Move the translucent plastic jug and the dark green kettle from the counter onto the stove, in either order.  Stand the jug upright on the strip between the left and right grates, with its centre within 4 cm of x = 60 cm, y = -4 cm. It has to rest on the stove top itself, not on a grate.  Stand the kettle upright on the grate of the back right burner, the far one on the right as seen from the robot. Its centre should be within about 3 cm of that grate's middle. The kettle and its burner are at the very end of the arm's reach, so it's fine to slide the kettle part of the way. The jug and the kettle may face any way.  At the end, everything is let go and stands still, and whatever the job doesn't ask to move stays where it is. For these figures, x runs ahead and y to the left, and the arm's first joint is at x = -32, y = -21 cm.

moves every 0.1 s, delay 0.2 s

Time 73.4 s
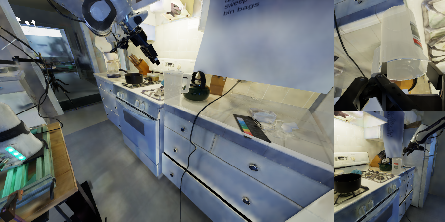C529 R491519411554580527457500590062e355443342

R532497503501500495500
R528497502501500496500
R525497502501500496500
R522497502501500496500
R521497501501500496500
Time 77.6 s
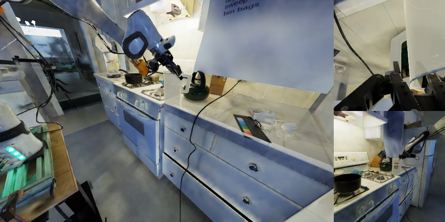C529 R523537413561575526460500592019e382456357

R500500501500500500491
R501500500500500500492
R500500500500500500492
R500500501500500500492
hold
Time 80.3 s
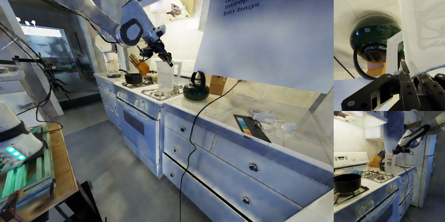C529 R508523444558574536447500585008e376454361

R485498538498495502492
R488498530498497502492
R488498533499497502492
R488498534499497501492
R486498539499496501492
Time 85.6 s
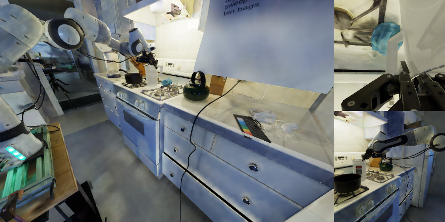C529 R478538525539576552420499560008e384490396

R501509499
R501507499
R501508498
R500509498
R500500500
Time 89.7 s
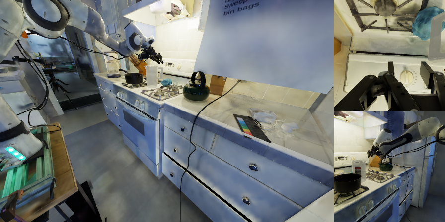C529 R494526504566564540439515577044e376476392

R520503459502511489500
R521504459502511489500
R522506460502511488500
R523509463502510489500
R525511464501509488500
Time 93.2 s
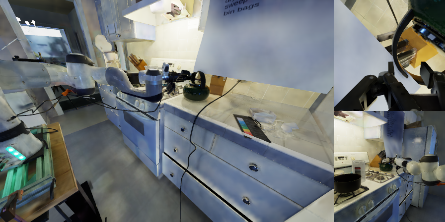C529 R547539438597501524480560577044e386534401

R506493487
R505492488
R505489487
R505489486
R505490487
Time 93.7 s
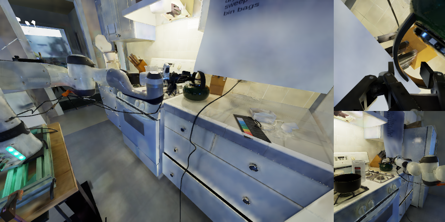C529 R548539437597500525480561577044e388534400

R504493490
R501496496
hold
R498502504
R498503503
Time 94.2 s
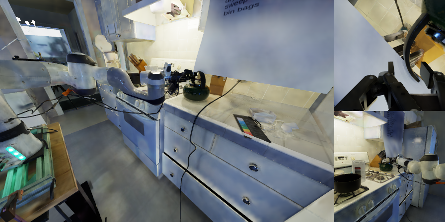C529 R550537433597499526480561577044e390533399

R499502501
hold
hold
R500501498
R500501498
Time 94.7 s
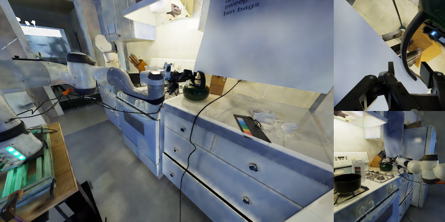C529 R549537434597500526479561577044e389532399

R500501498
R500501498
R500501498
R500501498
hold
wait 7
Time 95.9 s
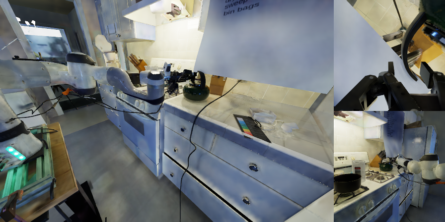C529 R549537434597500525480561577044e389532399

hold
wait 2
R506499502499501501500
R513500504499503503500
R518500506499504504500
R521499510500504505500
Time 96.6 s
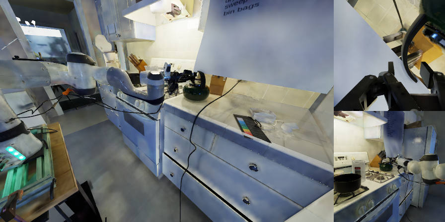C529 R550539433597501522482563576044e390532399

R522496510501502504500
R522496510502500504500
R520496508503498503500
R518498508504498503500
R516498508504498502500
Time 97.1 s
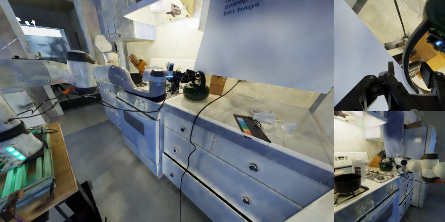C529 R556539435598504518483564575044e393530397

R515499509503498502500
R513498509503498502500
R513498509503498501500
R512498508503498501500
R512497507503498501500
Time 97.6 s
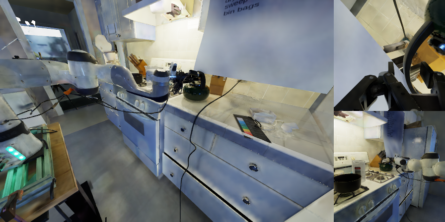C529 R559540435598505518483563575044e397530393

R510497506503498501500
R508496506503498501500
R506495505503498501500
R504495505503498501500
R504495505503498500500
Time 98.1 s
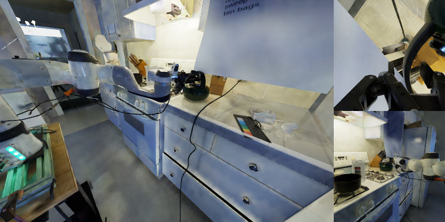C529 R562540436598505518482563576044e400530390

R503495504
R503495503
R503496502
R501498501
R500500501
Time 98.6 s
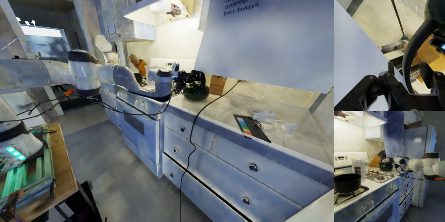C529 R563539437598505520481562576044e401530389

hold
hold
R499502500
R499502499
R499502499
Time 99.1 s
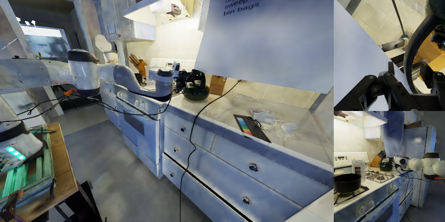C529 R563539437598505521481561577044e402529388

R499502499
R499502499
R499502499
R499502499
hold
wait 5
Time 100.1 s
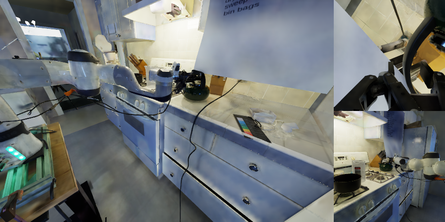C529 R563539437598505520481561577044e401530388

hold
hold
hold
R500499500499500500460
R500500500499500500460
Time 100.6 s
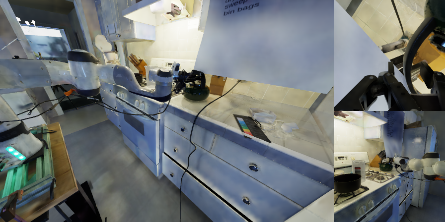C529 R562539437598505520481561577043e401530388

R500500501499500500460
R500499501500500500468
R501500500500500500478
R501498499500500500488
R501499499500500500488
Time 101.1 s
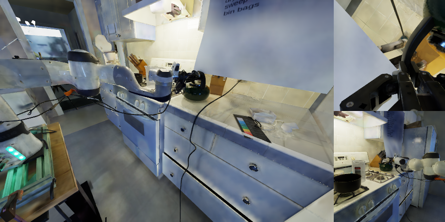C529 R562539437598505520481561577012e401529389

R501499499500500500488
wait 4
R498481503
R494463506
R489456518
R483451529500499499490
R483455530
R481461536504498499490
R481466539505498499490
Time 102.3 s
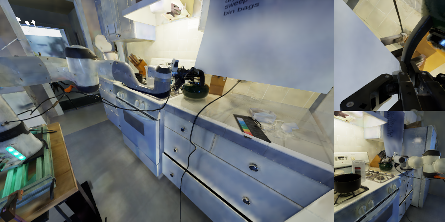C529 R559533445598506521480563575011e398525392

R484470534505499499490
R484471537504499499490
R483470540505498498490
R485469538505498498490
R483468541506497498490
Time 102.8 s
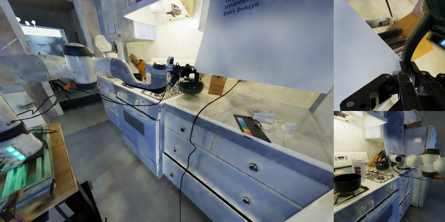C529 R553532456597507523478563575011e394523396

R482468542506498497490
R484468538506498497490
R482468540506498497490
R480470543507497497490
R481472538507497497490
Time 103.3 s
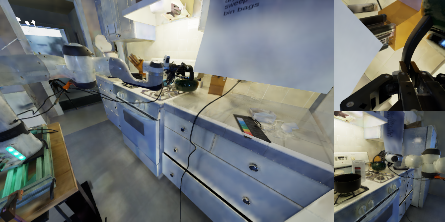C529 R546531470597506525477563574011e391523398

R479474540507497497490
R477477542507497497490
R479478538507498497490
R477480540507498497490
R478481539507497497490
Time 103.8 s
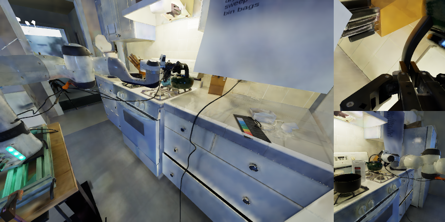C529 R538531485596505528475562574011e389524400

R479481537507497497490
R485480527506498497490
R489483522506499497490
R491484518506499497490
R492486517506499498490
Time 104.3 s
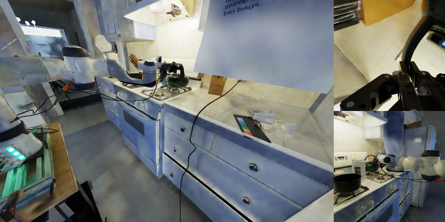C529 R531532495595505530474561574011e387526401

R492486517506499498490
R493485515506499498490
R495483514506499497490
R496482513506499497490e508491494
R496482512506499497490e509490494
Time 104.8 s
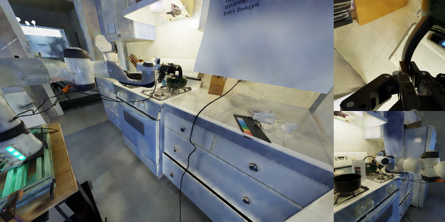C529 R529535498595505529474561575011e388527401

R496481512506499498490
R497481511506498499490
R497481509505498499490
R498481508505498499490
R498480507505499499490
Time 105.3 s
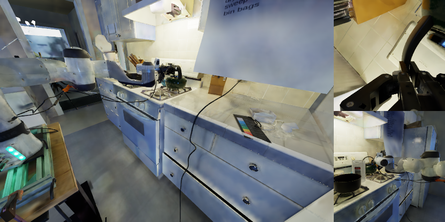C529 R528536500595503530475561575011e389527400

R498480507505499499490
R498480507505499499490
R499480505505499499490
R500482503504499499490
R501486500
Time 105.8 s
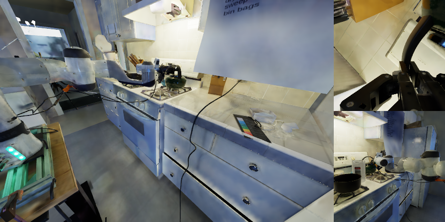C529 R527535502595502531474560576011e389526400

R501493499
hold
R500504500
R499505500
R499505500
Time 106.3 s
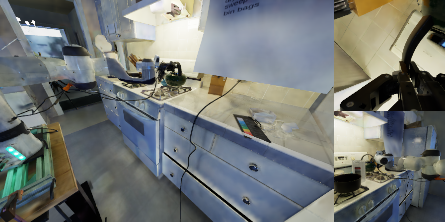C529 R528530502595501531474558577011e390525399

R500508501
R501511501500500499490
R501512501501500499490
R502512501
R502511501501501498490
R501510501
R500510501
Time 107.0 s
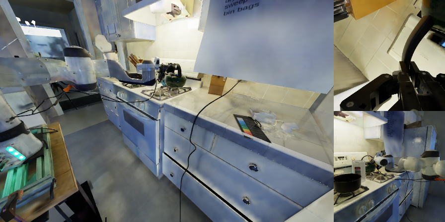C529 R528534502595501531474557578011e391526398

R500510501
R500510500
R500512500
R500513499
R499513499e501500499
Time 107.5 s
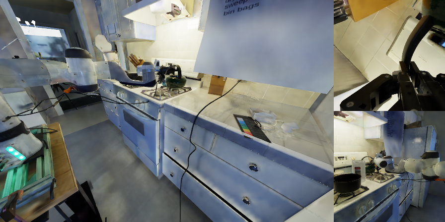C529 R528536502595499531475557579011e393527397

R499513499e501499499
R499513500
R499513500
R499512500499501502529
R499512500499500502529
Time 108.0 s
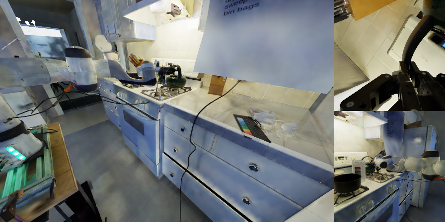C529 R528536502595497530476557579011e394526396

R498507501498499501528
R500501499498500501519
R500500499498500500510
R500501499
R500504498
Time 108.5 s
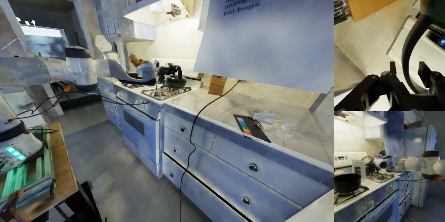C529 R528536502595498530476555580040e394526396

R500507498
R500507498e498500502
R500507498
R500506498
R501503499
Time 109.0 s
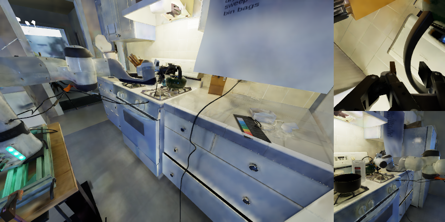C529 R528536502595498530476557578040e394525396

R500503499
Re499500501
hold
hold
hold
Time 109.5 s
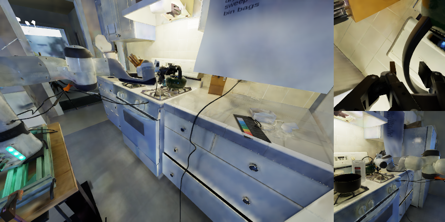C529 R528537502595499530476558578040e393525397

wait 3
R499498501
R498496500
R496494500
R495493499
R492493497
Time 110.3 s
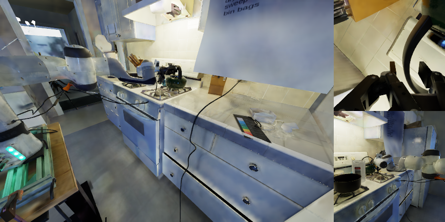C529 R528536502595499531475557578040e391524399

R490492496
R488492494
R485491492
R482485487e457489525
R479480481e452488525
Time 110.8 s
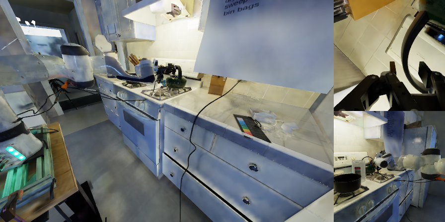C529 R524536502595500531474557578040e383523404

R477475477
R476472474
R475471473
R474472473
R481478480
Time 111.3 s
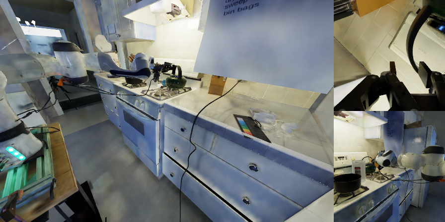C529 R515530496595500532474557578040e368520411

R488483487
R494489493
R498491498
R500491500
R500490502
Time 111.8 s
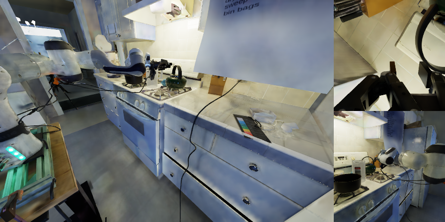C529 R512527491595501530475557578040e361519414

R499491503
R499495504
R499498503
R500500503
R500500502
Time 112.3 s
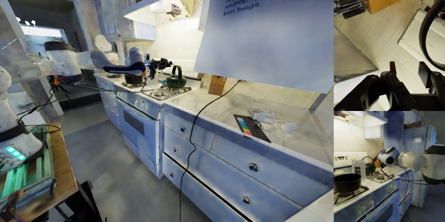C529 R511525491595499530476558578040e360520414

hold
hold
hold
hold
hold
hold
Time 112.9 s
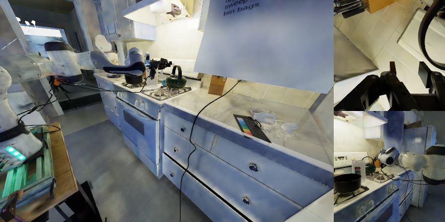C529 R511525491595499530476557578040e360520414

hold
hold
hold
hold
hold
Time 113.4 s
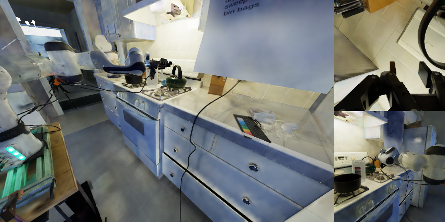C529 R511525491595499530476557578040e360520414

hold
hold
hold
hold
hold
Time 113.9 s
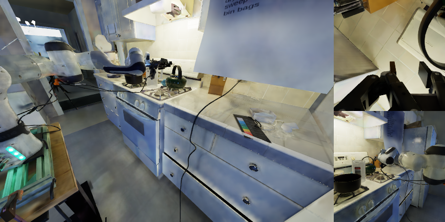C529 R511525491595499530476557578040e360520414

done
